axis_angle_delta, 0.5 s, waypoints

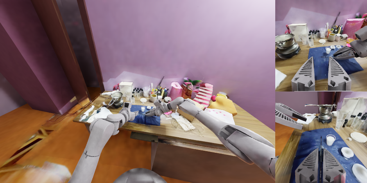R 619 -66 21, 28 72 -64, 93 -36 0, 19. L 573 59 103, 81 -26 -54, -30 -95 0, 67. Base. Camera 43 24 615, 87 0 -50, 0 -100 0

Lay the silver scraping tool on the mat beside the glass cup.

right position: -0.5 -0.9 2.8; rotation: -0.78 0.42 0.47 0.4; gripper: 2.8
left position: 0.0 0.0 0.0; gripper: 6.8
base: 0.0 0.0 0.0
